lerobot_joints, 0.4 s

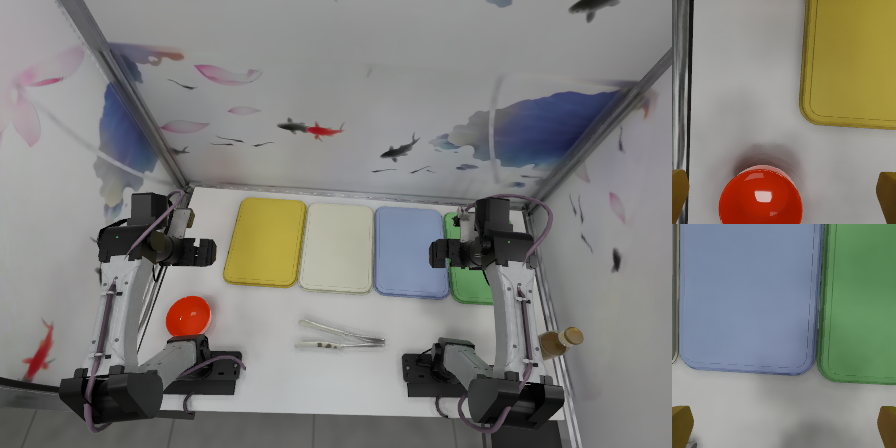R joints -6 63 68 -74 -2 -5, 224 -325 220, 37 1 -93, 0 -100 -1, 94. L joints 6 63 68 -74 3 5, 224 326 216, 36 0 -93, 0 -100 0, 93. Camera -136 -27 979, 51 0 -86, 1 -100 1
{"right_j1.pos": -6.0, "right_j2.pos": 62.8, "right_j3.pos": 68.4, "right_j4.pos": -74.5, "right_j5.pos": -2.3, "right_j6.pos": -5.4, "right_grip.pos": 99, "left_j1.pos": 5.5, "left_j2.pos": 62.5, "left_j3.pos": 67.6, "left_j4.pos": -74.0, "left_j5.pos": 2.6, "left_j6.pos": 5.4, "left_grip.pos": 99}

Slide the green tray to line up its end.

{"done": true}
